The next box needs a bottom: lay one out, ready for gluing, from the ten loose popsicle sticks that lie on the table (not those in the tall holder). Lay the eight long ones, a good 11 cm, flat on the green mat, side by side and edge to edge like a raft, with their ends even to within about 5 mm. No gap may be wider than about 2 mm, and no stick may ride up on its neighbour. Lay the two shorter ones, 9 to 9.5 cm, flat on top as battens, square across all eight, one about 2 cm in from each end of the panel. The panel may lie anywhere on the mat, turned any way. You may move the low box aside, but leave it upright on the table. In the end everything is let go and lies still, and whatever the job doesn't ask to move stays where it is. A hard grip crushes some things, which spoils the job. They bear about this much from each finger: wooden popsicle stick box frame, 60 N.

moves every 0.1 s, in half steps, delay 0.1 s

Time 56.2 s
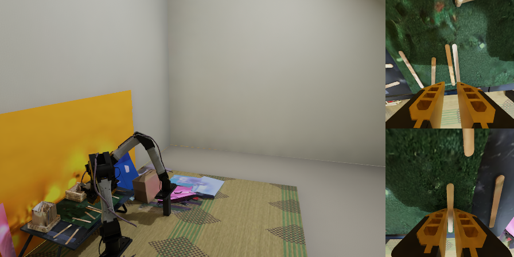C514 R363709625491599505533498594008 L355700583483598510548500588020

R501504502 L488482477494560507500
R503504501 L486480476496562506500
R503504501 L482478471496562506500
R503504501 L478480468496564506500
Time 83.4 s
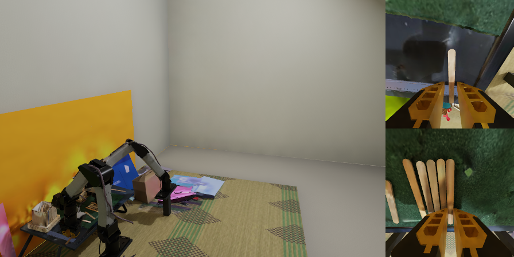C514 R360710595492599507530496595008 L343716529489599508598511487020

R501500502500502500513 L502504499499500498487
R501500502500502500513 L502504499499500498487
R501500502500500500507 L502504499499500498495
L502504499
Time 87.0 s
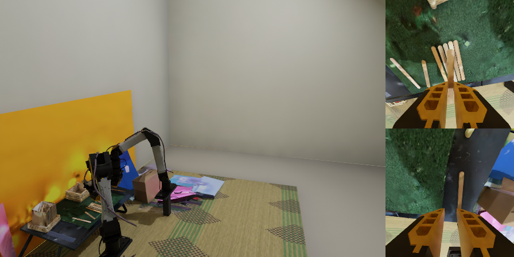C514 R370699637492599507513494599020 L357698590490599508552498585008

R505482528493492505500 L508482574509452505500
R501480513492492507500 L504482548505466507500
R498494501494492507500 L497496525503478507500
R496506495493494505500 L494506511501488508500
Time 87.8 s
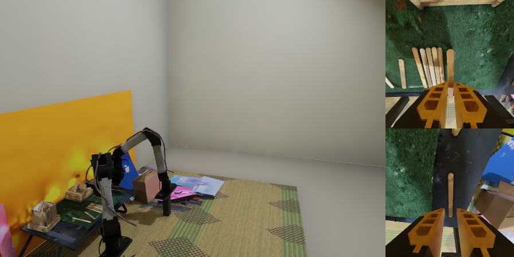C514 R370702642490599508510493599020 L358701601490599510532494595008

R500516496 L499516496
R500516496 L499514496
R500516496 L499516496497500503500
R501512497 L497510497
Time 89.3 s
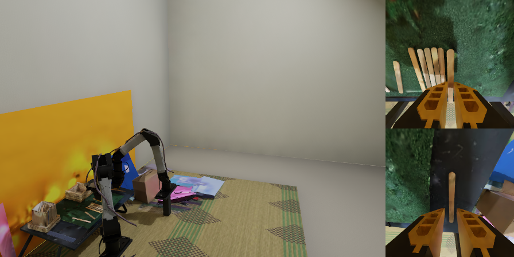C514 R371706642492599507511494599020 L358705600489599508532496595008

hold
hold
R498504501 L500506500
R497510503 L497512499
R498516505 L497518497
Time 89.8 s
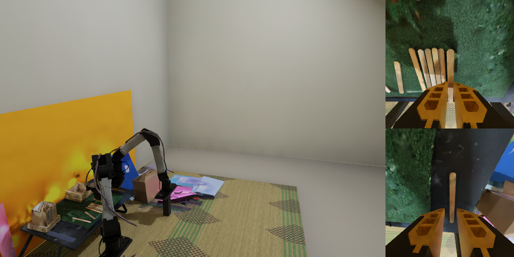C514 R370706642491599506510495599020 L358705600488599508532496595008

R504522505 L500524494
R506526504500502496500 L501526491
R506524504 L501526491
R505518502 L501518491
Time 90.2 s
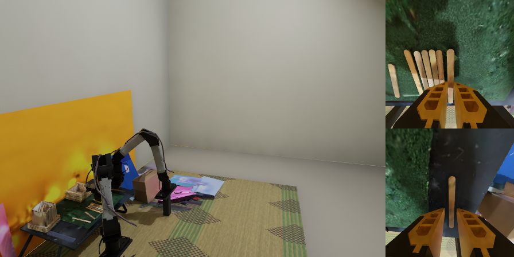C514 R369709643490599506511495599020 L357708601488599509532496595008

R507512501 L499512492
R507508501 L500508494
R507506501 L500508494
R507506501 L500508494
R506506500 L500508494
R506506500 L500508494
R506506500 L500508494
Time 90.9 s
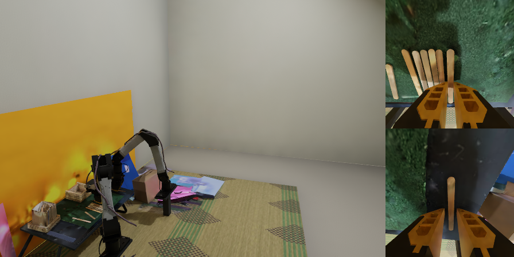C514 R369710643491599506511495599020 L358709600488599508532496595008

R506506500 L498506494
R506506500 L499504496
R506506500
R506506500
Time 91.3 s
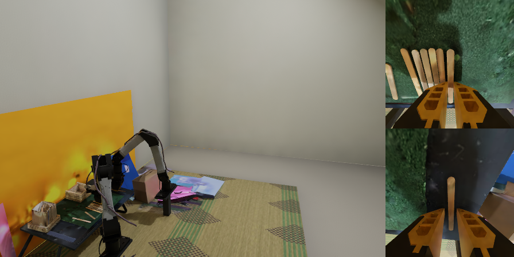C514 R369710643491599506511495599020 L358710600488599508532496595008

R506506500
R506506500
R506506500 L496478506505500502540
R506506500 L494454511511500506540
R506506500 L489432520515498509540
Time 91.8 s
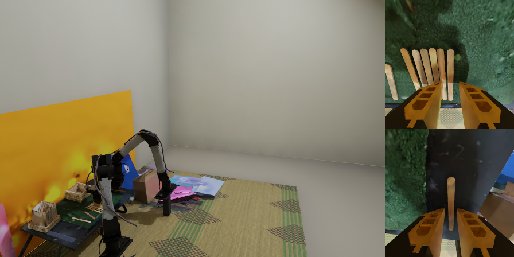C514 R369710643491599506511495599020 L358710600488599508532496595037

R506506500 L483408528518496512540
R506506500 L488388507513498512529
R506506500 L492376486508500510510
R506506500 L495410472509500505500
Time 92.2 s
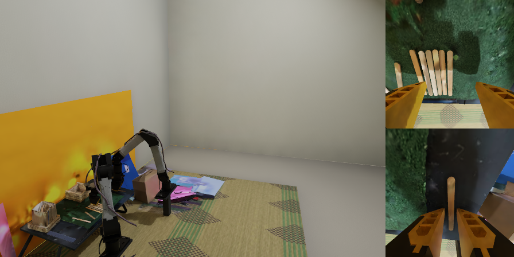C514 R369710643491599506511495599020 L357704599487599507532497595086

R506506500 L489448472510500503500
R506506500 L488478470507500501500
R506506500 L491494471
R506506500 L495500487506504500500
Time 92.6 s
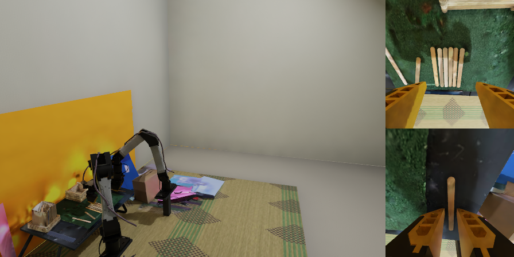C514 R369710643491599506511495599020 L356700593487599506530498595086

R506506500 L497498497506504500500
R506506500 L500498504506504500500
R506506500 L502500506506504500500
R506506500 L501502504
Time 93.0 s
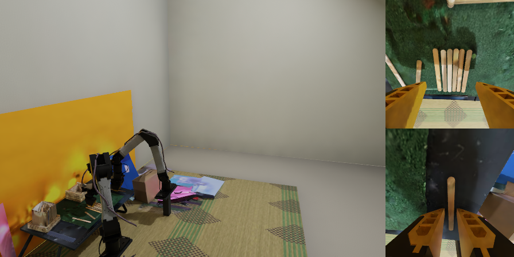C514 R369710643491599506511495599020 L355704592487599507531498595086

R506506500 L503504503503502497500
R506506500 L503504503
R506506500 L503510503
R506506500 L503514503500502496500
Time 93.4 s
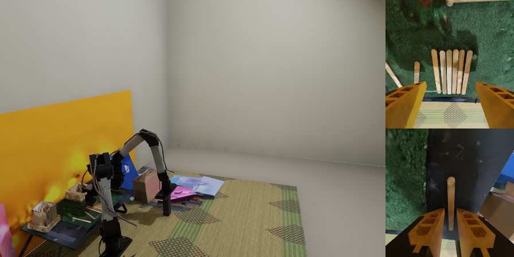C514 R369710643491599506511495599020 L354705592486599508531497595086

R506506500 L504512500
R506506500 L503508503
R506506500 L503500503
R506506500 L503498503
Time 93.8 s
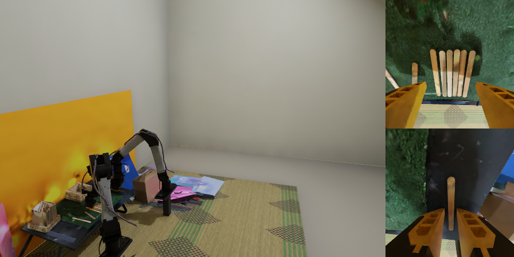C514 R369710643491599506511495599020 L354707592487599507531498595086

R506506500 L503498503
R506506500 L503498503
R506506500 L504498505
R506506500 L503498503
R506506500 L501498504
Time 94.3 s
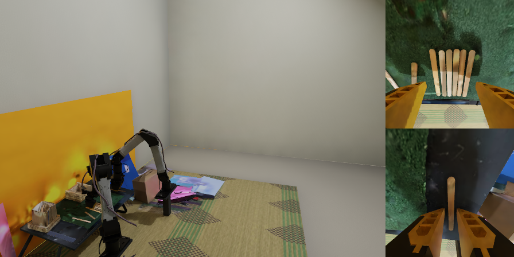C514 R369710643491599506511495599020 L355707592488599507531497595086

R506506500
R506506500
R506506500
R506506500
R506506500
R506506500 L499506503
R506506500 L497512503
R506506500 L498516501
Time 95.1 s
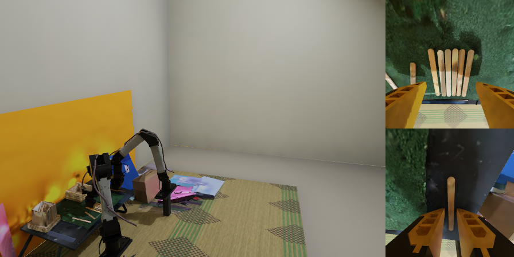C514 R369710643491599506511495599020 L355707592488599508532496595086

R506506500 L499520498
R506506500 L500522496
R506506500 L500524496
R506506500 L501518493
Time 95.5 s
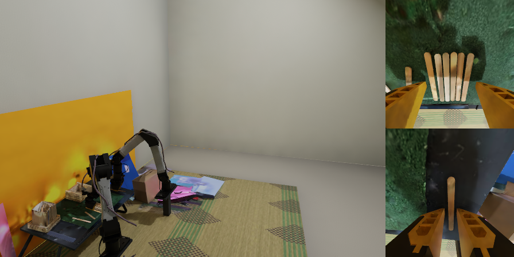C514 R369710643491599506511495599020 L354710593488599509532496595086

R506506500 L502512495
R506506500 L502506495
R506506500 L503504497
R506506500 L503504497
R506506500 L501504497
R506506500 L503504497
R506506500 L501504497
R506506500 L503504497
R506506500 L503504497
R506506500 L501504497
R506506500 L503504497
R506506500 L503504497
R506506500 L503504497
R506506500 L503504497
R506506500 L503504497
R506506500 L501504497
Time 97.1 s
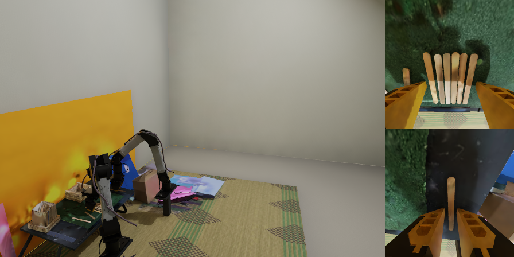C514 R369710643491599506511495599020 L354711593488599508532496595086

R506506500
R506506500
R506506500
R506506500 L500504500
R506506500 L500506500
R506506500 L500506500
R506506500 L499506498
R506506500 L501506497
R506506500 L501506497
R506506500 L501506497
R506506500 L501506497
R506506500 L501506497
R506506500 L501506497
R506506500 L501506497498500501464
R506506500 L501506497498500501464
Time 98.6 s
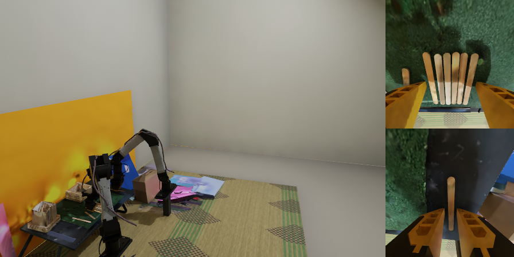C514 R369710643491599506511495599020 L354711593488599508532496595077

R506506500 L501506497497500499482
R506506500 L501506497
R506506500 L501506497
R506506500 L501506497
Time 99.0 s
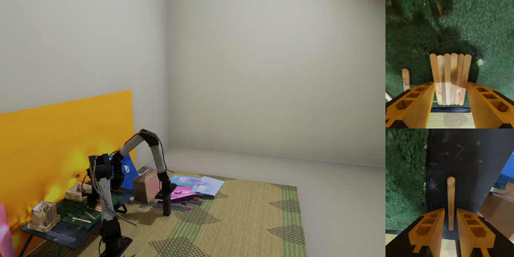C514 R369710643491599506511495599020 L354711593488599508532496595053

R506506500 L501506497
R506506500 L501506497
R506506500 L501506497
R506506500 L501506497
R506506500 L501506497
R506506500 L501506497
R506506500 L501506497
R506506500 L501506497
R506506500501500497488 L501506497497500499508
R506506500501500497488 L501506497497500499508
R506506500501500497494 L501506497498500501505
R505506502 L501506497
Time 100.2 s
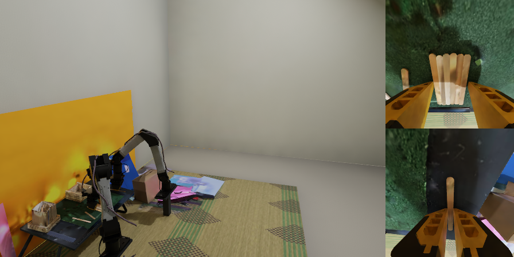C514 R369710643491599506511495599008 L354711593488599509532495595060

R505506502 L500506496
R504504500 L500506496
R496484500500500506500 L496482501503500503500
R487462499501500513500 L492458507509498507500
R474438495499500518500 L487434516513498510500
R462416492496500521500 L480410525516496513500
R478402487495500515500 L483384505513496512500
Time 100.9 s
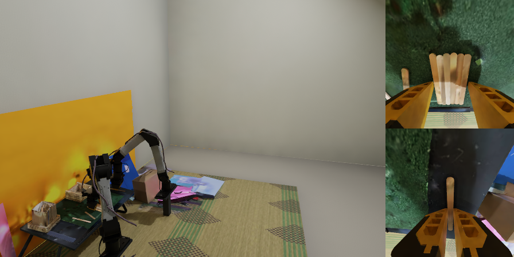C514 R369708643489599505511496599008 L354711593489599508532496595060

R498398486496500506500 L486366482510496513500
R499414470499504503500 L486394460510496509500
R481432454502508506500 L481430458514494507500
R467454429501510508500 L479462448509494507500
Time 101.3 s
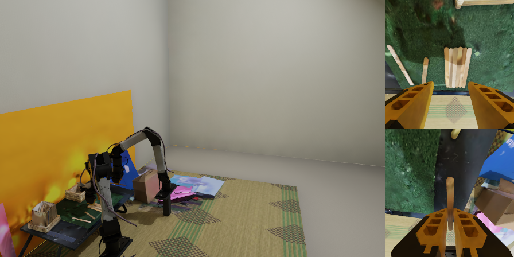C514 R370697641492600505511496599008 L354700588489599507530497595060

R465474417500514506500 L481476443506494504500
R474488441501514504500 L486470465509498505500
R474490441502516506500 L483464468511498506500
R469486435500518506500 L482464466514498507500
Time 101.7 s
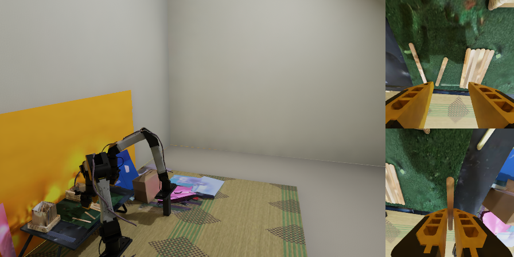C514 R366694629492600504514498599008 L351701578489599505526498597060

R468486431501516508500 L481466464512498508500
R468490427500516506500 L481466464511498506500
R470490426502518506500 L481470464509498507500
R468490431502516506500 L485470467509498507500
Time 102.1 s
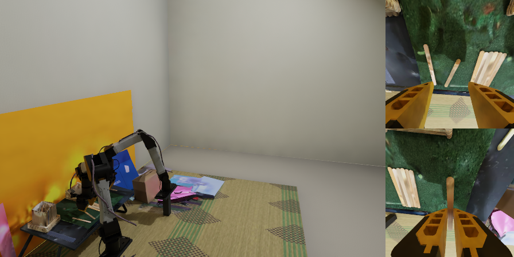C514 R363695618492600503519499598008 L348701571489599505523497597060

R469492428503516507500 L482472466510498509500
R468492425503518507500 L481472464512498508500
R474492441503514507500 L485472474509498507500
R477494447503514507500 L487472477509500507500
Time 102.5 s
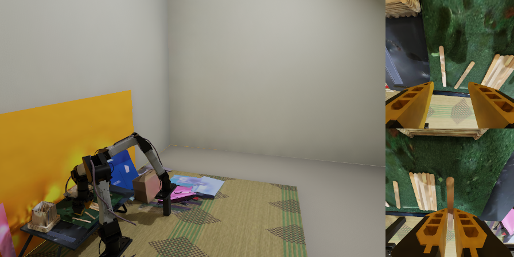C514 R359696606492600503525499597008 L345702564489599505520497598060

R476494451503514507500 L488476481509500507500
R478492461503510507500 L490474485510500509500
R487506479502506506500 L491486495507500508500
R491514495504506505500 L493496505507502508500
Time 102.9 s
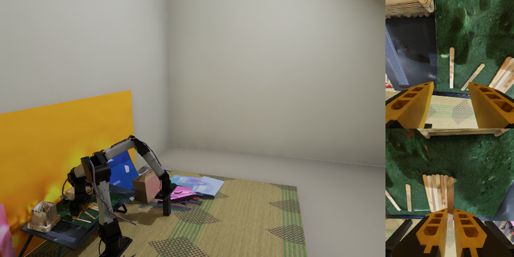C514 R357698599492600503529499596008 L344703560490599505519497598060

R496520500505504502500 L495504504507502506500
R500528504507502501500 L497508503
R505530507508502499500 L498508501503500501500
R506526509508502499500 L497508503
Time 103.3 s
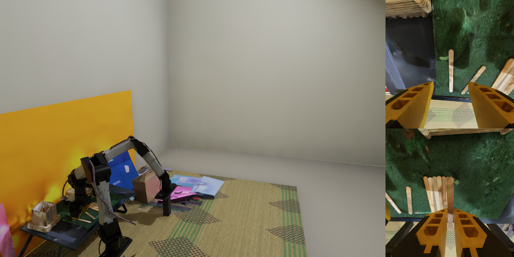C514 R356700599491600503530500595008 L343705561488599507520496598060

R503524507506502500500 L497508503
R501524508506502500500 L497508503
R503524507506502500500 L498508501503500501500
R502520506506502500500 L498504501
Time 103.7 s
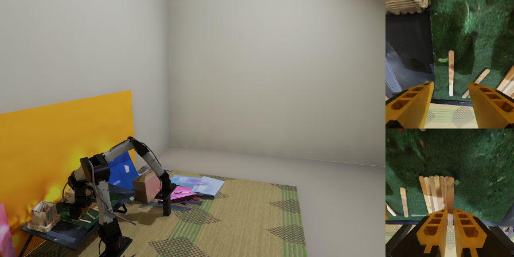C514 R356703599492600503530499595008 L343708561489599506520496598060

R502514506506502500500
R501510504507502501500 L497492503
R501508504507500501500 L497492503
R502508506507502501500 L497492503
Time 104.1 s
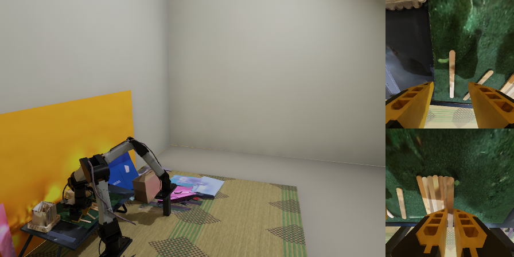C514 R356704599492600503530499595008 L343709561490599506520496598060

R500508506507502501500 L497492503
R500506506507502501500 L497490503
R500506506507502501500 L497490503
R500506506507502501500 L499490503
R500506506507502501500 L499490503
R500506506507502501500 L499490503
R500506506507502501500 L497490503
R500506506 L497490503
R501504504 L497490503
L497490503
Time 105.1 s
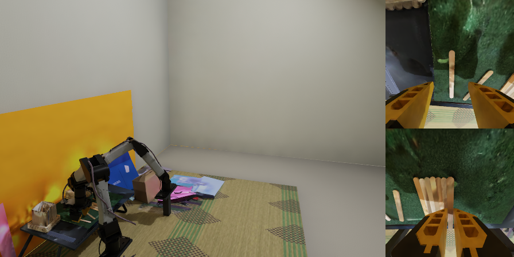C514 R356705600492600506531497595008 L343709561490599506520496598060

L497490503
L499490503
R503500497 L498492501
R503500497 L498492501
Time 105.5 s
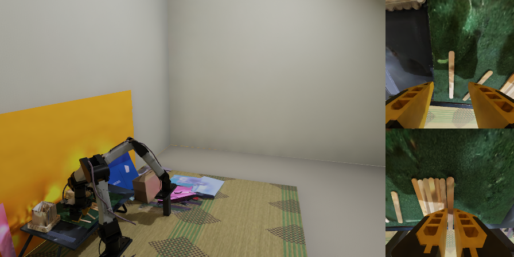C514 R356705600492599507531496595008 L343709561489599506520496598060

L498490501
L498490501
L498490501
L498490501
L498490501
L498490501
L499492503
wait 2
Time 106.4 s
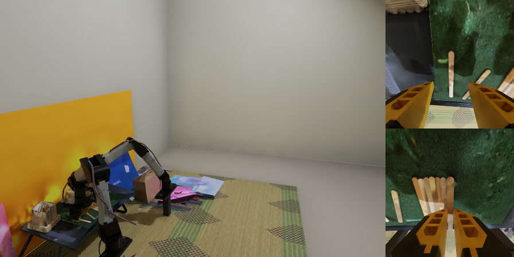C514 R356705600492599507531496595008 L343708561488599507520495598060

hold
L500500500500500500461
L500500500500500500460
L500500500500500500481
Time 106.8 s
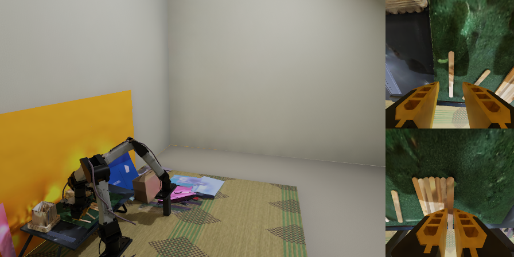C514 R356705600492599507531496595008 L343708561488599507520495598031

hold
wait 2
R500508500 L500508500
R500514500 L501514502
R499518498 L501518502
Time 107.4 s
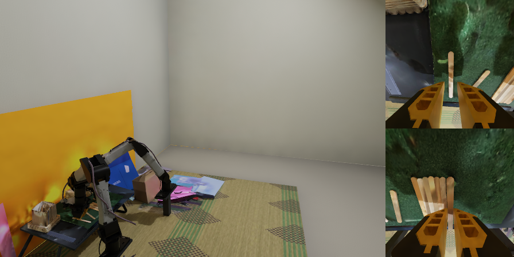C514 R357705600492599507531496595008 L343708561488599508520495598021

R497518497 L502520499
R499520496 L502526499
R499520496 L504528499
R499514496 L506526498494500496500
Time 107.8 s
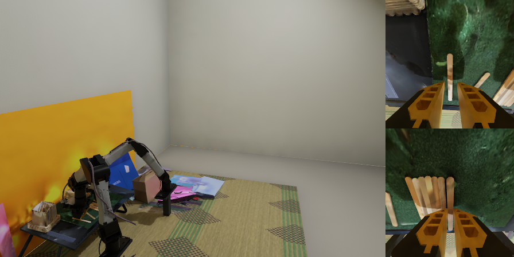C514 R357708600492599507531496595008 L342710562486599509520493598021

R497508497 L507524495494500496500
R497502497 L507524495494500496500
R496502495 L507522497493500494500
R496502495 L506520498494500496500
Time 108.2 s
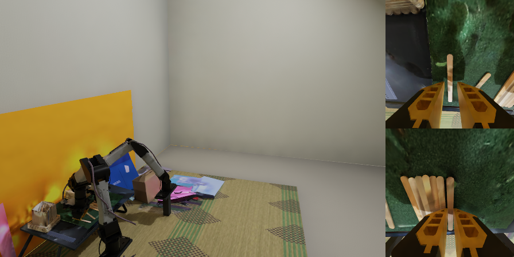C514 R357709600493599507531495595008 L342710562486599510520493598021

R494502496 L506520498494500496500
R495502498 L506520498494500496500
R497502497 L506520498496500495500
R495502498 L506520498496500495500
R495500498 L504516500
R494500496 L504514499
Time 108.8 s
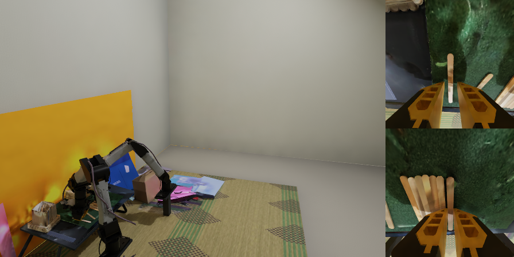C514 R357709600493599507531495595008 L342711562487599509520494598021

R494500496 L504514499
R494500496 L504514499
R494500496 L504514499
R494500496 L504514499
R494500496 L504512499
R497500497 L503506501
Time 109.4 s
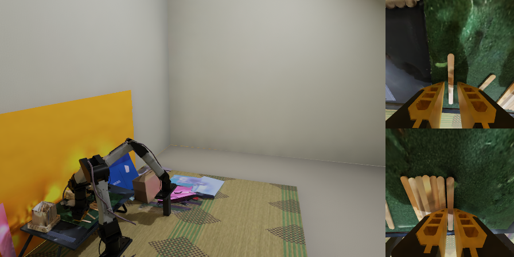C514 R357710600492599507531496595008 L343712561488599508520494598021

R497498497 L503504501
R497498499
hold
L503504501
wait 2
L503504501
R499498498498500501513 L503504501499500498487
R499498498498500501513 L503504501499500498487
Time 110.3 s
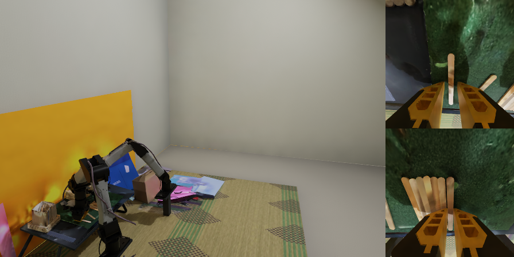C514 R357710600492599507531496595010 L343712561488599508520495598017

R500498500498500501508 L503504501499500498495
hold
hold
hold
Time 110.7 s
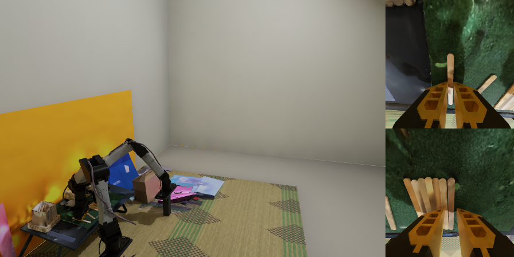C514 R356710600491599506531497595020 L343712561488599508520495598008

R499474496497500503500
R494448491496500510500
R485430484492500512500
R476412477487500516500
R477400501488504513500
R488396529490506508500
R491408536492506507500
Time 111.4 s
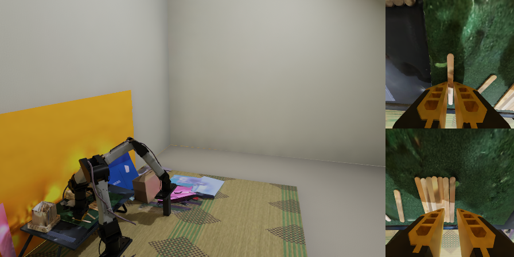C514 R357704599491599505531497595020 L343712561488599508520495598008

R481434555492510507500 L495486504501500504500
R478456569492512507500 L491468506506498509500
R484466562496510506500 L490464506508498510500
R487470570498510505500 L482446514512498513500
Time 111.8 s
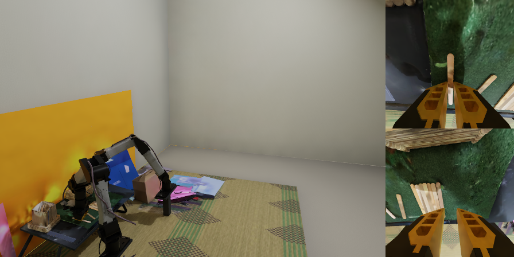C514 R355698608492600504538499593020 L343712561488599508520495598008

R482468572496510506500 L475426519513498516500
R480468573496510506500 L470416523514496518500
R470468577495512509500 L486400529510500515500
R465470574497512508500 L507390529504502511500
